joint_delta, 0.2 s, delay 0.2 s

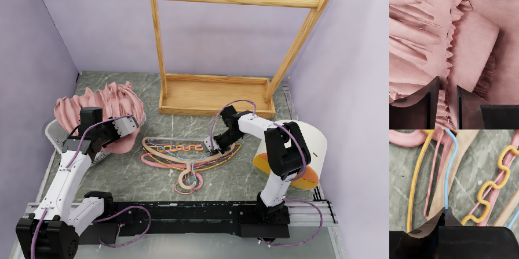R joints 23 103 60 -49 -43 -104, 247 -106 47, -27 63 -73, 84 53 15, 3. L joints -5 54 44 -37 8 59, 273 296 177, 68 -18 -71, -69 -47 -55, 22. Camera -186 10 966, 52 -4 -86, 0 -100 4

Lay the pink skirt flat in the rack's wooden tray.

R504511498485489498497 L486487488544489485478
